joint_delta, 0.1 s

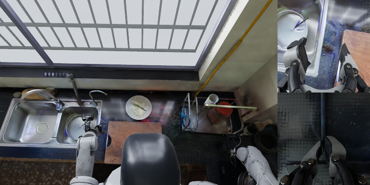R joints -73 1 32 -77 2 -11 29, 255 -620 209, 21 -1 -98, -4 -100 0, 5. L joints 100 -78 -97 -127 77 10 -69, 385 329 340, 64 10 -76, 15 -99 0, 59. Camera 70 14 1516, 44 2 -90, 3 -100 -1

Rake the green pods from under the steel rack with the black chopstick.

R517471517521445470517496 L500500500500500500500501
